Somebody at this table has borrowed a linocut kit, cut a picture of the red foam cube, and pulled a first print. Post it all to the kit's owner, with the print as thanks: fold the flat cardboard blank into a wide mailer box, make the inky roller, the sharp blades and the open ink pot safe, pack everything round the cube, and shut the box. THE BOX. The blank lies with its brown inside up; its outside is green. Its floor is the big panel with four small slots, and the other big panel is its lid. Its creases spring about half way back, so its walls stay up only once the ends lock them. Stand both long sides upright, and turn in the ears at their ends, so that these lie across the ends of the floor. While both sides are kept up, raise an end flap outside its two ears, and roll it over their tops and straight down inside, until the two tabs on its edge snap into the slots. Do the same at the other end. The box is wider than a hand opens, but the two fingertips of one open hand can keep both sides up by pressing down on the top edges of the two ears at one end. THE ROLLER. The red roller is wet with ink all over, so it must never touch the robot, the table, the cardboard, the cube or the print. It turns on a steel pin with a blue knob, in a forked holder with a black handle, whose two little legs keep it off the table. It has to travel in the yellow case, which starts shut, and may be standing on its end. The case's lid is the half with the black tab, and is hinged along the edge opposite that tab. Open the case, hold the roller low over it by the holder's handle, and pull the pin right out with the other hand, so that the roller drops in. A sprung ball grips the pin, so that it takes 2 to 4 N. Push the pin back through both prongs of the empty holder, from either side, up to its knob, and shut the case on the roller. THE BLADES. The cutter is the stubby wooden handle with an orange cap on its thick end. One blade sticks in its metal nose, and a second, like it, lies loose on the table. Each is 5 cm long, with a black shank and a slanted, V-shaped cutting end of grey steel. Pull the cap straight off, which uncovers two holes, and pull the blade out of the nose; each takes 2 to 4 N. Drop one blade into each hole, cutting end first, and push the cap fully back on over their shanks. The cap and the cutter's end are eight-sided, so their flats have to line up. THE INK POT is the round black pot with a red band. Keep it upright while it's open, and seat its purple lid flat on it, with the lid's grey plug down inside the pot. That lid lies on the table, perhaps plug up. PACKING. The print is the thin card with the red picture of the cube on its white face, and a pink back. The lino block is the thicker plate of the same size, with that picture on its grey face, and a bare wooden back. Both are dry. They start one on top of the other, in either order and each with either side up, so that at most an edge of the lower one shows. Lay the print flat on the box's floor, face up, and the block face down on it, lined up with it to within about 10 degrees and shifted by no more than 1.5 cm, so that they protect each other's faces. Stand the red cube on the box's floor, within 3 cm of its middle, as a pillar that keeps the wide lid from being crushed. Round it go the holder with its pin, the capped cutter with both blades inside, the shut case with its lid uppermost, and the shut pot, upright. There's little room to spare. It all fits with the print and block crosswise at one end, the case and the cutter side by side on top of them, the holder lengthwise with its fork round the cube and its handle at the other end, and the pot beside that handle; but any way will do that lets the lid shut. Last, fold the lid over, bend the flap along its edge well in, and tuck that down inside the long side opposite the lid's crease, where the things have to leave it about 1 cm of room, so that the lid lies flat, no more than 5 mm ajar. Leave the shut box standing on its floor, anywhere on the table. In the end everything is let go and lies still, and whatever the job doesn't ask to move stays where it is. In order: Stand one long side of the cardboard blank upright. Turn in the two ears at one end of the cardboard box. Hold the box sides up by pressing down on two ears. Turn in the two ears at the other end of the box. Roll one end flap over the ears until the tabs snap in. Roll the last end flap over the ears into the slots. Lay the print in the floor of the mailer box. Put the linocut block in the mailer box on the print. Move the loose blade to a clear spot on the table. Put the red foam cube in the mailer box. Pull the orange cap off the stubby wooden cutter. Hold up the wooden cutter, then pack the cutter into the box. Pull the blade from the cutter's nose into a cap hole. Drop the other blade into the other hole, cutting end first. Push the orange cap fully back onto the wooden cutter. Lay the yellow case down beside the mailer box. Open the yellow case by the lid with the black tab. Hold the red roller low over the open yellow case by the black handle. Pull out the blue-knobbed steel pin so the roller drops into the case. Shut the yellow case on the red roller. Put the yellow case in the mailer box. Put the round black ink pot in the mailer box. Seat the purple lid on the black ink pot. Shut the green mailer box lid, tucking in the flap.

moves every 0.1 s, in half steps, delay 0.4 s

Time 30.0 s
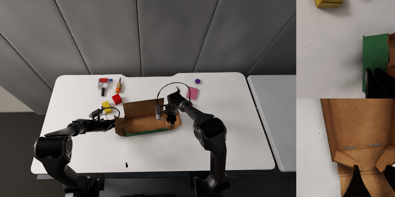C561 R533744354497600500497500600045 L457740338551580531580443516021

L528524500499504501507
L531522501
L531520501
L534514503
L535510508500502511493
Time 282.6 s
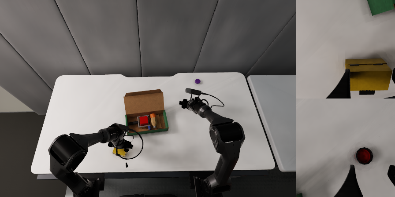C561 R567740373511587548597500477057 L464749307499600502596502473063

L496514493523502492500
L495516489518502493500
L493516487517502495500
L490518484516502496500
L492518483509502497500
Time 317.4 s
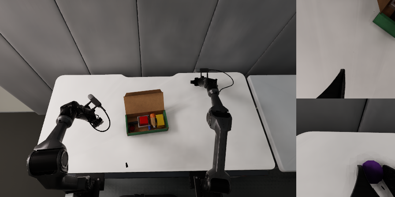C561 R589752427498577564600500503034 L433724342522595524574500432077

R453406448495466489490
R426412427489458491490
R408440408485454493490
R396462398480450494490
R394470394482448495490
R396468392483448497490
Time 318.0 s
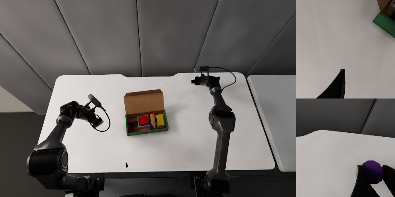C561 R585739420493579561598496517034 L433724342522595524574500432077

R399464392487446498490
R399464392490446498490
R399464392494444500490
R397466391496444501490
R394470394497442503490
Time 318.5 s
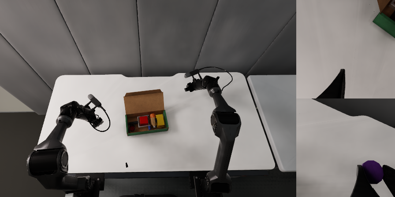C561 R562731398475586544584497554034 L433724342522595524574500432077

R391474394496440504490
R384490398497436506490
R380504402496434507490
R376520409494432508490
R374528413493432510490
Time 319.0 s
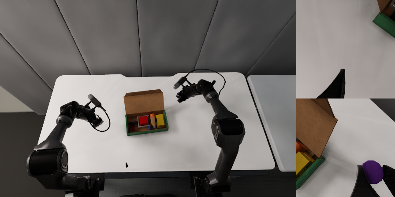C561 R541724378460587529556498583034 L433724342522595524574500432077

R373536414493432510490
R373538417494432511490
R373534420498432516490
R374532422498432518490
R385528427501438518490
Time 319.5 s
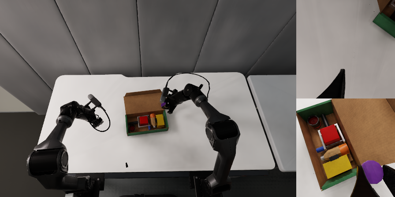C561 R516728361448585505513502599034 L433724342522595524574500432077

R396524433501444518490
R424516448501458516490
R445510461500470511490
R469504477498482507490
R485502487497492506490
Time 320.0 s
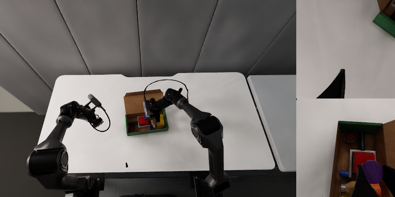C561 R494735349443581484473501596034 L433724342522595524574500432077

R493500490496496504490
R497498491
R497498491
R497498491
R497500494
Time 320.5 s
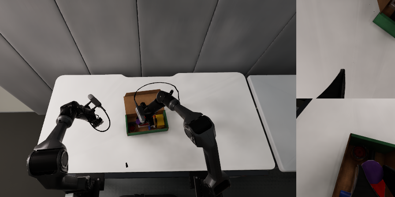C561 R487736345442578477461498592034 L433724342522595524574500432077

R499500496
hold
hold
hold
R480504491501500501490
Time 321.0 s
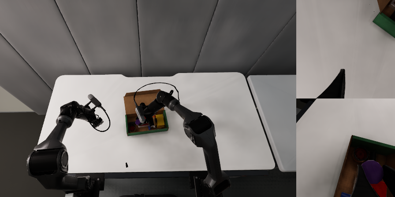C561 R487736344442577475460499592034 L433724342522595524574500432077

R459506484501502504490
R447514479
R444524479501504504490
R462522487
R480530497
R491534503
R497538506
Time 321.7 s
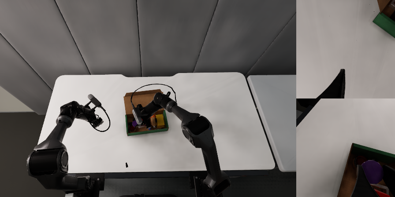C561 R480737341440576475460498591034 L433724342522595524574500432077

R499536504
R500524503
R500514503
R501508504
R501512504
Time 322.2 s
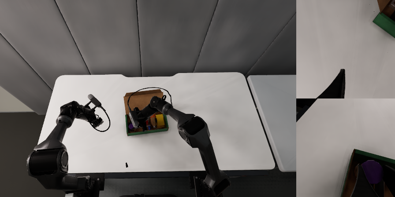C561 R477743340439575475461498592034 L433724342522595524574500432077

R501518504
R500518503
R500520503
R500520503
R500518503
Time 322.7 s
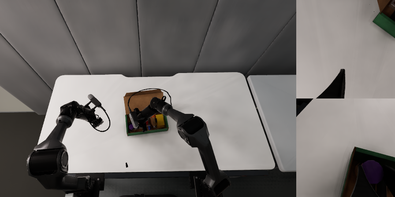C561 R477744340439575476461498592034 L433724342522595524574500432077

R501512501
R501508501
R501508501
R503508503
R501508501
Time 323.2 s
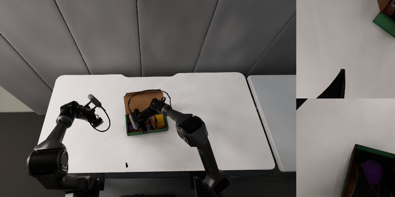C561 R477747340439575476461498592034 L433724342522595524574500432077

R501508501
R501508501
R503506500
R501506499
R501506499
R501506499
R501506499
R501504499
R501504499
R501504499
R501504499
R501504499
R501504499
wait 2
R501504499500500500514 L526508530498494480460
R501504499500500500511 L556516560494488459460
R504468499483520500506 L576522582491482442460
R504416501469542502500 L585524585490480438460
R520398506456558501486 L585524588490480438471
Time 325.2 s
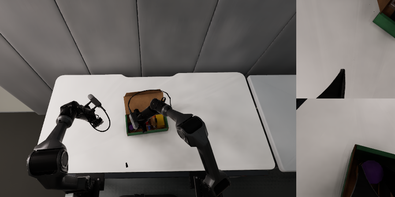C561 R478749340439576477462498593041 L435724344526593524575496434053

R537400509450566501486 L585522588493482438489
R555420514448568498492 L578520581495484443500
R563434514448566498500 L570516572497486450500
R565442512448566498500 L553510552498490463500
R565446512446566499500 L543506536499494473500
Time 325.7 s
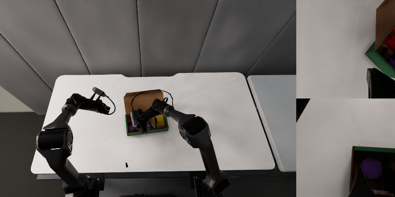C561 R483741340436574480492519598031 L452729362558577526575461447000

R565448512448566501500 L528502517500498483500
R565450515449566502500 L518502505500502492500
R565454515449566502500 L513500499
R565456515449566502500 L510502496
R565460512448564503500 L510502496
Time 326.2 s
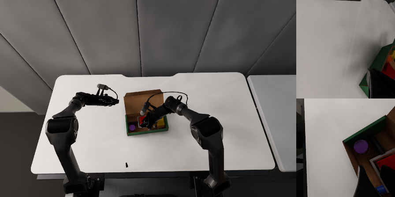C561 R498736342433573485537550578030 L460731372571564531570445454000

R565464512449564505500 L510502496
R565470512448564506500 L509502497
R563474514448564506500 L504500499
R563476514449564508500
R562476515449564508500
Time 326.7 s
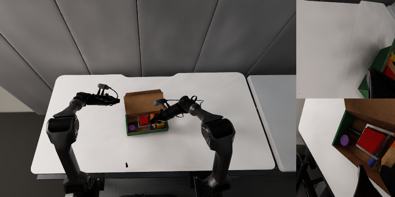C561 R511734343431572491564567538030 L461731372571563530569444454000

R562478515450564509500
R562478515449564510500
R562478515449566510500
R563478514449566513500
R541476511466544511500
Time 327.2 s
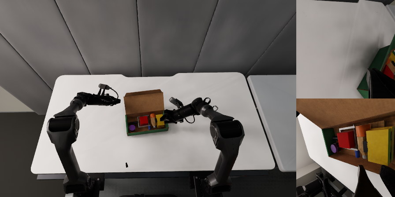C561 R526735345429570498568569475030 L462731372572563529568444453000

R517472509484524510500
R500470506497508508500
R496470504500502508500
R497472506501502507500
R496472507501502507500
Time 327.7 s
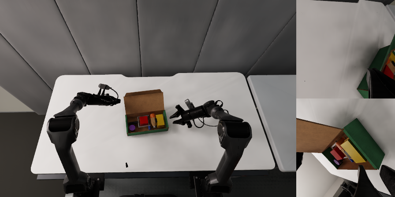C561 R536736346428569504553558439030 L462731372572563529568444453000

R497476508503502506500
R498484507
R501490507
R501494504
hold
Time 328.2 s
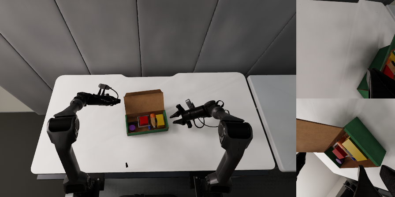C561 R535733346426568504551559438030 L462731372572563529568444453000

hold
hold
hold
L517514509
L532526516499502499500
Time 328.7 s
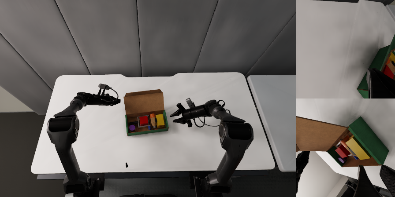C561 R535732346426567505550561438030 L462731372572563529568444453000

L545536523
L548538526500502500500
L534500501
L520464472
L514446442
L514446425
L521464413
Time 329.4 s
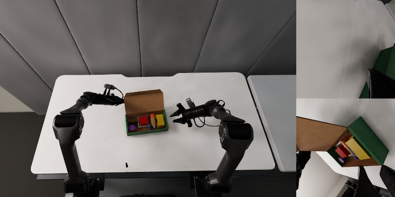C561 R535732346426567505550561438030 L470735374574562527566442452000

L524480407
L527500404500500500500
L528514406
L526534411
L524548416
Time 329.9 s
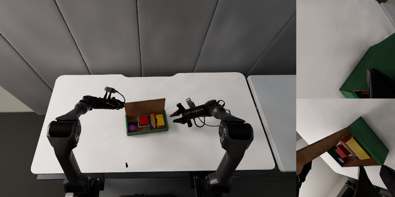C561 R535732346426567505550561438030 L473727358573562528567443453000

L514538445
L505520470
L503482483502522520500
L507456482504542535500
L522454476508556551500
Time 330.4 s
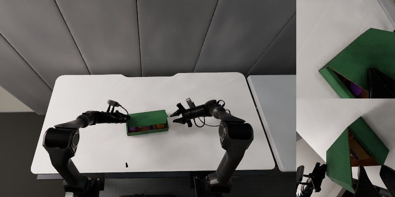C561 R535732346426567505550561438030 L478732343574561527566442452000

L530468471509558558500
L540482467513552562500
L540488467516546565500
L540488472527540566500
L540486478534536564500
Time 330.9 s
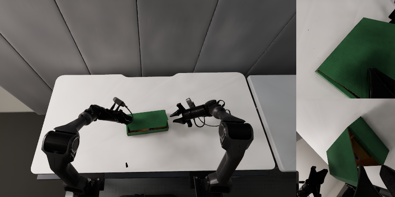C561 R535732346426567505550561438030 L482726340562578509560462429000

L540486481546530562500
L541486485551528559500
L543486487560526551500
L547484491566526545500
L543496495569526539500
